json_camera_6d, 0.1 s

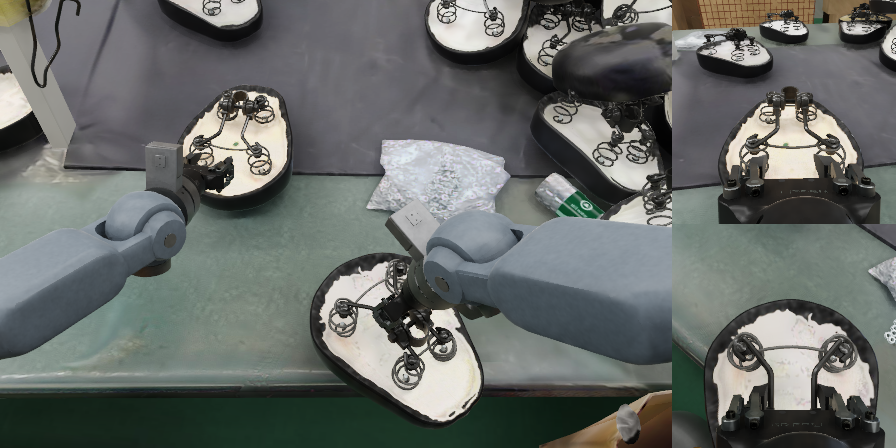R 82 126 891, -20 32 93, 78 -52 35, 51. L -209 -115 1043, 12 -40 91, 99 12 -7, 53. Camera 944, 0 -56 -83
{"right": {"position": [0.082, 0.126, 0.891], "rotation": [-0.596, -0.790, 0.143, 0.777, -0.522, 0.351], "gripper": 0.051}, "left": {"position": [-0.209, -0.115, 1.043], "rotation": [0.081, -0.906, -0.415, 0.990, 0.123, -0.075], "gripper": 0.053}}

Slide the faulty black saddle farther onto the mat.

{"right": {"position": [0.107, 0.121, 0.887], "rotation": [-0.507, -0.847, 0.160, 0.844, -0.449, 0.295], "gripper": 0.011}, "left": {"position": [-0.205, -0.082, 1.035], "rotation": [0.078, -0.887, -0.456, 0.988, 0.129, -0.083], "gripper": 0.045}}
